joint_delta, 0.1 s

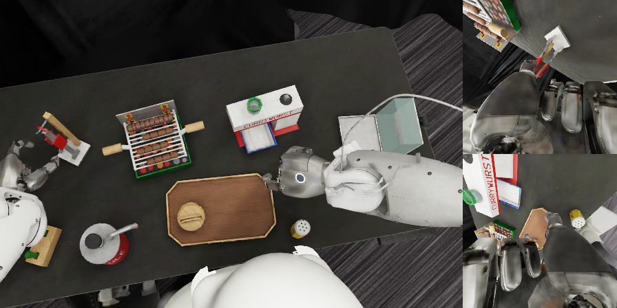R joints 130 -37 -68 117 -133 -16 -3, 400 -104 170, 44 1 -90, -20 -97 -11, 62, tips -49 -66 203, -47 -140 202, -17 -80 100, 3 -81 93, 21 -87 83. L joints 71 -72 -20 83 -43 -31 -12, 511 467 125, 54 -35 -77, 55 84 0, 58, tips -41 70 200, -41 141 201, -12 80 100, 8 81 93, 26 87 83. Camera 179 44 1070, 30 -3 -95, -9 -100 0

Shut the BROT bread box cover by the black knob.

R573432434472540447567495t501499500i501502500r500500500 L500500500500500500500499t500500500i500500500m500500500
